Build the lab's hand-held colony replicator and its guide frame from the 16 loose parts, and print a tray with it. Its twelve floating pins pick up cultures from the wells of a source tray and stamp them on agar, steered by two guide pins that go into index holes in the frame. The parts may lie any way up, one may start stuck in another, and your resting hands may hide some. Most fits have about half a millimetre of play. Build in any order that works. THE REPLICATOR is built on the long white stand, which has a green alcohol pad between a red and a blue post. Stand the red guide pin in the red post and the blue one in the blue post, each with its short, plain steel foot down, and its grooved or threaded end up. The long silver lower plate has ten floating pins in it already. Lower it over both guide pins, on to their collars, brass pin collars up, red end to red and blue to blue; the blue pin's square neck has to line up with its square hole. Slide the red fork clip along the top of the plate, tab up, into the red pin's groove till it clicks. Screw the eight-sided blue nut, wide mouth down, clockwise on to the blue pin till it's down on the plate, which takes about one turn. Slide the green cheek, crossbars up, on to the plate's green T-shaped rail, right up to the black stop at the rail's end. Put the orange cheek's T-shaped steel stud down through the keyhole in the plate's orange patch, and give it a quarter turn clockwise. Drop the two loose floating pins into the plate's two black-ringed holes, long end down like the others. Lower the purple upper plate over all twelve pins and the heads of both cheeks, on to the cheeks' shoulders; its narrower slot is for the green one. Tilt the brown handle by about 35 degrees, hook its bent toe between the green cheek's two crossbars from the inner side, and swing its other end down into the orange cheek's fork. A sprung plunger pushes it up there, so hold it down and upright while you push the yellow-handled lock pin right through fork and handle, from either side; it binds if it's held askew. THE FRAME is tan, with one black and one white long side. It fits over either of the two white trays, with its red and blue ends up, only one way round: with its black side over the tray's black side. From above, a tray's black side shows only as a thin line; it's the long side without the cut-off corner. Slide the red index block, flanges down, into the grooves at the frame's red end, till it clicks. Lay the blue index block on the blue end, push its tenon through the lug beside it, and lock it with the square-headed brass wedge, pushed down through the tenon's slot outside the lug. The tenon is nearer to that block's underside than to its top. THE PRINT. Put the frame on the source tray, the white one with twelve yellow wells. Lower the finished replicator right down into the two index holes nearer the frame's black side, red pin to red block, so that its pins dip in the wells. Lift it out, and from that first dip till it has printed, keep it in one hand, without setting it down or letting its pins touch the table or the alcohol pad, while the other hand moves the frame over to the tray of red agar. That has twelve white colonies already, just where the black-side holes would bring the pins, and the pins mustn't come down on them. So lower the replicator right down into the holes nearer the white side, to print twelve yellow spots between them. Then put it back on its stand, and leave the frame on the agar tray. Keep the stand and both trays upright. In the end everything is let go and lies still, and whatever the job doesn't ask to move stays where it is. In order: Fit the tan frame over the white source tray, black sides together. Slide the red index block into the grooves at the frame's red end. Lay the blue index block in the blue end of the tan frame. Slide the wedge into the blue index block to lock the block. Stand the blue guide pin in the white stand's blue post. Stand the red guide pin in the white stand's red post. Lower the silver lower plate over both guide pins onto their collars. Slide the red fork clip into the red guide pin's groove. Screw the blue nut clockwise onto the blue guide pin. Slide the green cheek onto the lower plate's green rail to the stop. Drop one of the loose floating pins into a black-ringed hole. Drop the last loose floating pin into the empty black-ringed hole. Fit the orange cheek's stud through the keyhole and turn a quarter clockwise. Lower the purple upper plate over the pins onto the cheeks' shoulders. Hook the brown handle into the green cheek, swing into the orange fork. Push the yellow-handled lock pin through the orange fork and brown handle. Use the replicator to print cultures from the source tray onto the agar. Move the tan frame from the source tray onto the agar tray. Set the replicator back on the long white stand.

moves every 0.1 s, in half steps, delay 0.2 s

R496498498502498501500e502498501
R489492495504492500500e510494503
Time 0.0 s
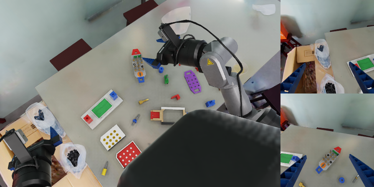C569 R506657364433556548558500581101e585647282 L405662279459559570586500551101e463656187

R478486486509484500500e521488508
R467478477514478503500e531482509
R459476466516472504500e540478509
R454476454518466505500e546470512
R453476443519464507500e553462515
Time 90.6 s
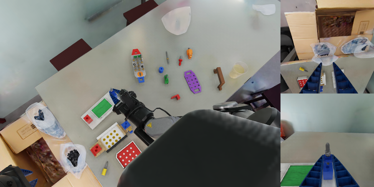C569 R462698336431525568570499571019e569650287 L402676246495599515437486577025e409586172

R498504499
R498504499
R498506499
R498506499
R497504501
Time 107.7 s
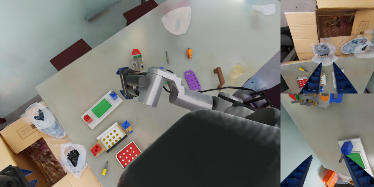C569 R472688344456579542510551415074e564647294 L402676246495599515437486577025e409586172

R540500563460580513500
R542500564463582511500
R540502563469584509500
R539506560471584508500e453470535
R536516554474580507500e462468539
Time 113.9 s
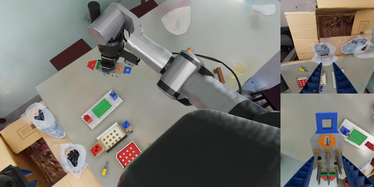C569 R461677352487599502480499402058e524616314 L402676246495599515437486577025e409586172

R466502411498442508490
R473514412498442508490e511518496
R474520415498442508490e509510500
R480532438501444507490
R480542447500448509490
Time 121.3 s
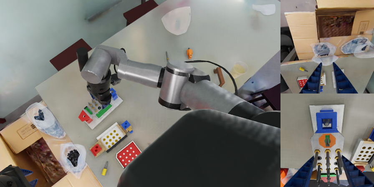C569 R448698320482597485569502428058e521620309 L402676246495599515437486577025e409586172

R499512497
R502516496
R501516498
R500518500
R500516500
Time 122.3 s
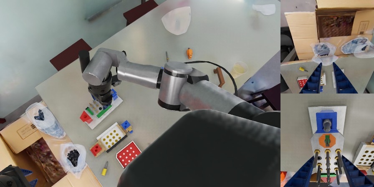C569 R448702320482597485570502428058e520621308 L402676246495599515437486577025e409586172

R500508500
hold
hold
hold
R500502500500500500514
R500502500500500500512
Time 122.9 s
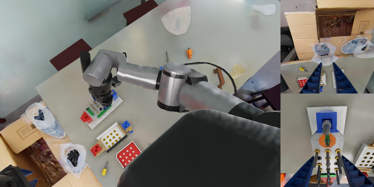C569 R448704320482597485570502428058e520621307 L402676246495599515437486577025e409586172

R502498501500500500509
R504494500
R507484504
R510476503
R512470504
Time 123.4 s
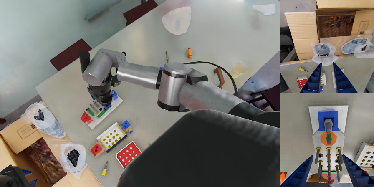C569 R448702321481597486570503428069e521620308 L402676246495599515437486577025e409586172

R510468503
R512466504
R510464503
R509470505
R507476504
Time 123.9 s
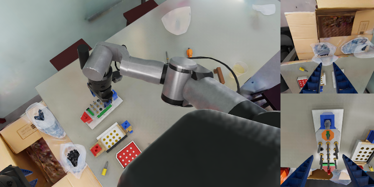C569 R450694322481597486570503428069e524619311 L402676246495599515437486577025e409586172

R504486500
R503496499
hold
hold
hold
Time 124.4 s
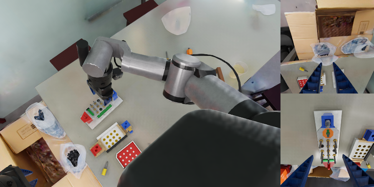C569 R450690322481597486570503428069e526618313 L402676246495599515437486577025e409586172

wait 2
R518484500502504492500
R534468504505510487500
R558464509509510487500
R580472514510510485500
R609486515508510484460
R620490516509510487460
R627494515507510486464e603486536
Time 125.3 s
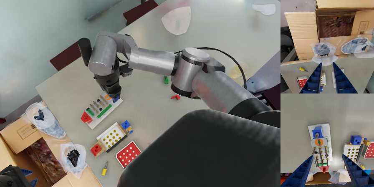C569 R464683324492599491563498422062e534617318 L402676246495599515437486577025e409586172

R628496513507510486483e604472534
R631500517509508487494
R631504515509508487500
R631510512507510486500
R629512511507512486500e596454506
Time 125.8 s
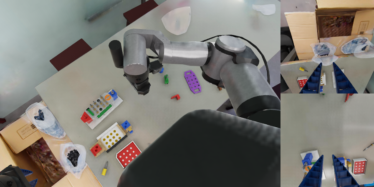C569 R496681328503600499555498417020e558614325 L402676246495599515437486577025e409586172

R624522511509512487500e589450502
R622530515510510485500
R598550509507508486500
R576566505508508488500
R547574499505508491500
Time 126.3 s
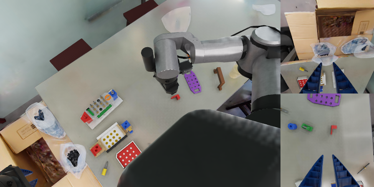C569 R526686332515599506546499411020e579607325 L402676246495599515437486577025e409586172

R531574496504506493500
R517566497503506495500
R514556494501504494500
R510544498
R506534496502502496500
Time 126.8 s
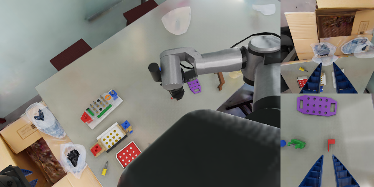C569 R535702333522597510541500409020e582612322 L402676246495599515437486577025e409586172

R505520498
R503508495
R503504499
hold
hold
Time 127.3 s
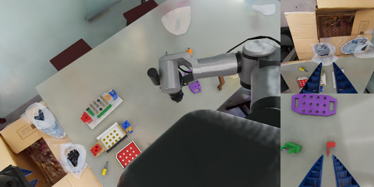C569 R536708333524597511540500408020e581616320 L402676246495599515437486577025e409586172

R504518500
R508536502
R510540498
R510536498
R507530499
R506526501
R503514499499500502480
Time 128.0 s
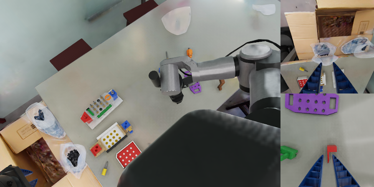C569 R538715334524597511540501408020e580618319 L402676246495599515437486577025e409586172

R501506498499500502480
R501502498500500500492
hold
hold
hold
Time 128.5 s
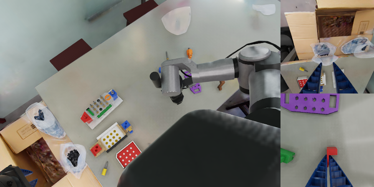C569 R539717334523597511540500408004e581619319 L402676246495599515437486577025e409586172

R500488500
R500474500
R499470502
R496472503
R497482501
R496492503
R496496503
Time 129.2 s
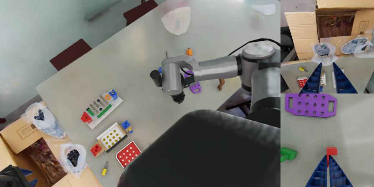C569 R539713333524597510540500408004e582617319 L402676246495599515437486577025e409586172

R497498501
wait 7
R476488495503510513498
R457480487503520524498
R435472478501532534498
R422466472499540542497
R412462469497542546497 L516494517503494495500
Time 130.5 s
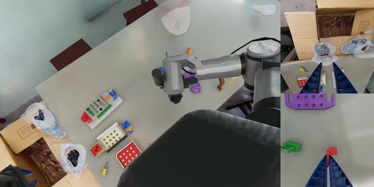C569 R532709332513599510529506405004e584616319 L402676246495599515437486577025e409587172

R413462467493544546497 L531488536505486489500
R411460468488544546497 L551478559508480484500
R412460469485542546497 L562474572511476479500
R411460468481542546497 L576468585513470475514
R412462466477542545497e515544461 L582466591510466471514
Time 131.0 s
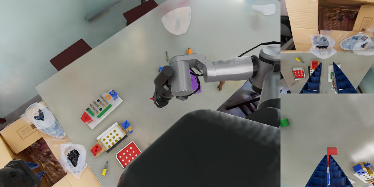C569 R509699325475597507486503401004e591617315 L409673254502598518427489568025e408589176

R409460467475540545497e509554455 L585464594509470469508
R407460466472538546497 L581466593509470469500
R411460468468536545497 L572468584507472472500
R409460467464534545497 L569470575505476473500
R412462471460532543497 L560472568503478477500
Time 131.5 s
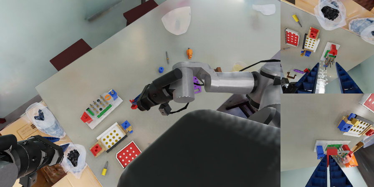C569 R485688317440580503456470415004e593627306 L429665276521593529410507543038e406597189

R415464473460530540497 L554476561504482479500
R423468475461524536497 L544480549502486483500
R431472476465520534497 L536482543501486485500
R444478483471516526497 L528486534502490487500
R453482483473512522497 L522488527502494492500
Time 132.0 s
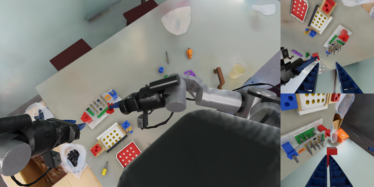C569 R462677310415553499457429444004e587640295 L443660291532588536406524526038e408602200

R464488486478508516497 L519510521500496496500
R471494490485504512497 L519532521
R483496494492502507497 L517542515
R495502497e494506490 L515536514
L507520508
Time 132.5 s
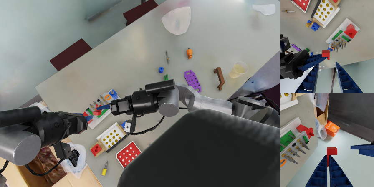C569 R453672307407538497466414462004e582646289 L448662297535586538407528522038e409605205

L504508502
hold
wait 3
L506514505
L512526511
L515530510
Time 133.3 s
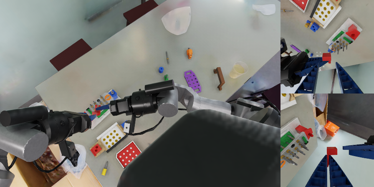C569 R452672307407537497466414462004e581646288 L450666299535586538407528522038e410608207

L513528509
L509522509
L507518508
L507516508
L508518506
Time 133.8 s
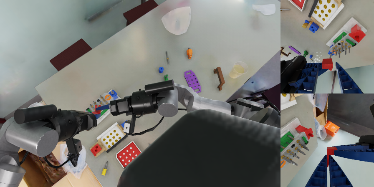C569 R452672307407537497466414462004e581647288 L453672301535586537407528522038e412611210

L504512504499500502473
L502504501499500502473
L500500500500500500484
L500498500500500500489
L500498500502500501489
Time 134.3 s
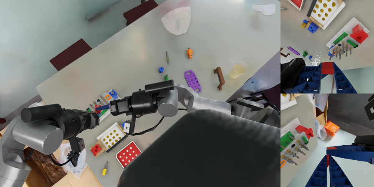C569 R452672307407537497466414462004e581647288 L454675303534586537406528522023e413613211

L500498500502500501489
hold
hold
hold
hold
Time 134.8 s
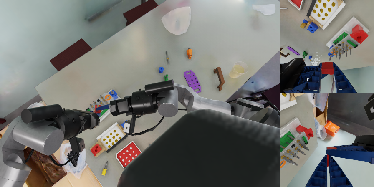C569 R452672307407537497466414462003e581647288 L454675303534586538406528522023e413613211

R500500500500500500514
R500500500500500500509
R500500500500500500506
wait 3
R517492502
R533486501
R541482503
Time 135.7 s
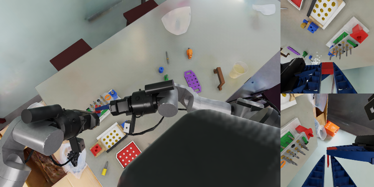C569 R453672307407538497466414462013e583646288 L454675303534586538406527522023e413613211

R542482501
R535484502
R526488502
R513492502
R504496502
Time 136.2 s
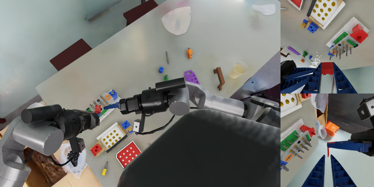C569 R462669307407538497466414463013e590642288 L454675303534586538406527522023e413613211

hold
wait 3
L488500496496512512490
L478498495492524525490
L447492493486536533490
L420486489483544538490
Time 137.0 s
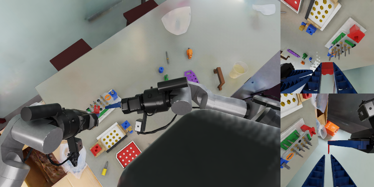C569 R463669307407538497466414462013e591642288 L452675302531589534406523527024e413611213

L401502488481546537490
L403522487477548536490
L430558487480534526490
L461582494485524517490
L484590492488516510490
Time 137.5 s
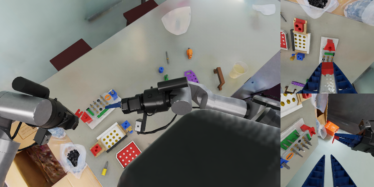C569 R463668307407537497466414462013e591642288 L431677299511599511421502561024e416604224

L494582495492510507490
L497570496495508506490
L499560497496506504490
L499546497496504503490
L499536497496504503490
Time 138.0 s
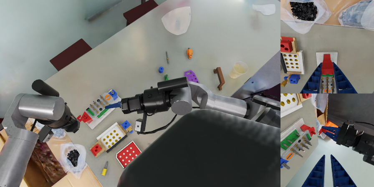C569 R463668307407537497466414462013e591642288 L427696298503600503429500570024e422610231

L499520497
L501508498
hold
hold
L502504501
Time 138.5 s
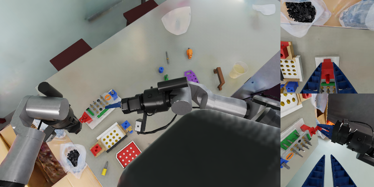C569 R463668307407537497466414462013e591642288 L427701298502600501430501571024e424613233

L504508502
L504512504
L504514502
L505508503
L507504504
L511498505
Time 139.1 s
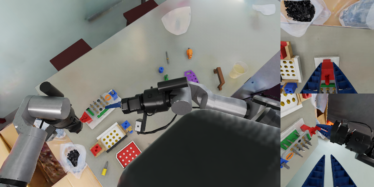C569 R463668307407537497466414462013e591642288 L427703299502600501430501571024e425613234

L511496505
L511496505
L506500505
L506504505
L506502505
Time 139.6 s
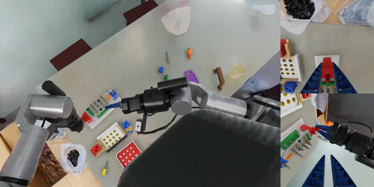C569 R463668307407537497466414462013e591642288 L428702300502600501430501571024e426614235

L505502503
L505500503
L505498503
L505496503
L500500500
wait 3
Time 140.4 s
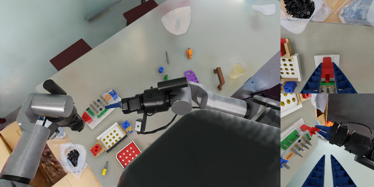C569 R463668307407537497466414462012e591642288 L429702300501600500430501572024e427614236

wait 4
L504498502
L504498504
L508498506499500502490
L510498507
L511498510
L512498511
L500500500500500500490
L500500500
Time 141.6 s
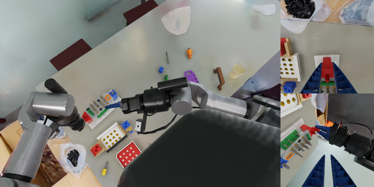C569 R463668307407537497466414462012e591642288 L429702300500600499430501571024e428614236

hold
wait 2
L503500504
L504500504
L508500506
L500500500
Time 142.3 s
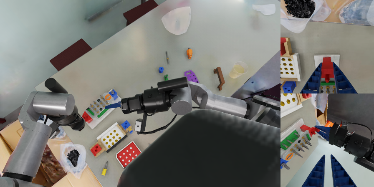C569 R463668307407537497466414462012e591642288 L429702301500600499430501571024e428614237

hold
hold
hold
hold
L504500502
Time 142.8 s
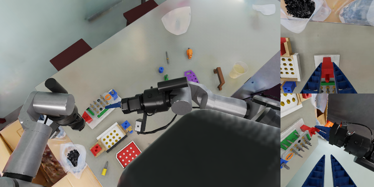C569 R463668307407537497466414462012e591642288 L429702301500600499430501571024e428614237

L504500504497500501490
L506500505
L510500507
L500500500
hold
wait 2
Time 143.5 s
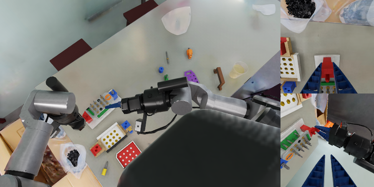C569 R463668307407537497466414462012e591642288 L429702301500600498430501571023e429614238

hold
L500500500499500502490
L503498499498502504490
L504498502
L505500503
L504500504
L504500504
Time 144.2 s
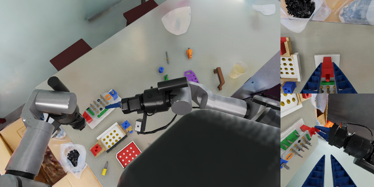C569 R463668307407537497466414462012e591642288 L430702301499600498430501571024e429613238

L506500505
L508500506
L508500506
L509500509
L509500509
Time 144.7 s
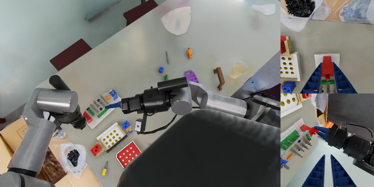C569 R463668307407537497466414462012e591642288 L430702301498600497430501571024e430613239

L500500500500500500490
L500500500
hold
hold
hold
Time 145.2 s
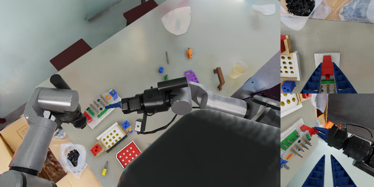C569 R463668307407537497466414462012e591642288 L431702302498600497430501571023e431613240

hold
L502500501500500500514
L502500501500500500512
L502494501500500500509
L500490500
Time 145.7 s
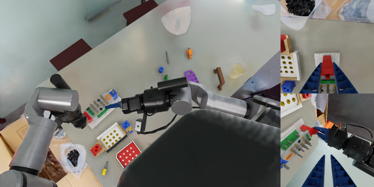C569 R463668307407537497466414462012e591642288 L431702302498600497430501571030e431613240

L500476500
L500464500
L501462503
L500468500
L500482500
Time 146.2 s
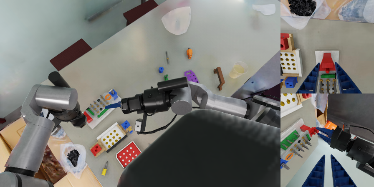C569 R463668307407537497466414462012e591642288 L431698302498600497430501571035e430612239

L500492500
hold
hold
R517510515505498491500
R533520532509496482500
R548530556514494473500
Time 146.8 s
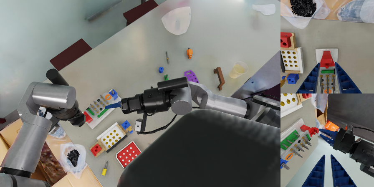C569 R464669308408540497464415461012e592640291 L431694303498600497430501571035e429610239

R557538569516492468500
R571548585520488461500
R578550593522486457500
R582550600522486457528
R581552597520484456528
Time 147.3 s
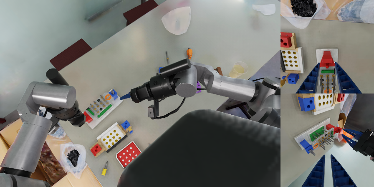C569 R478679322422563496448432448012e595630301 L431694302498600497430501571035e429610239

R582554595516484454517
R580550594515482456500
R576548593513482457500
R577548591511482456500
R568544584509482460500
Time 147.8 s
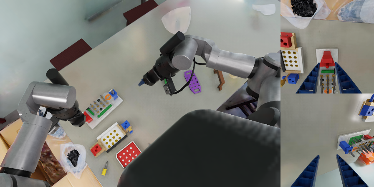C569 R502695347457590498437469429040e588619315 L431694302498600497430501571035e429610239

R560540575507484463500
R550534566505486469500
R546530559505488473500
R536526548502490479500
R532522539501492480500
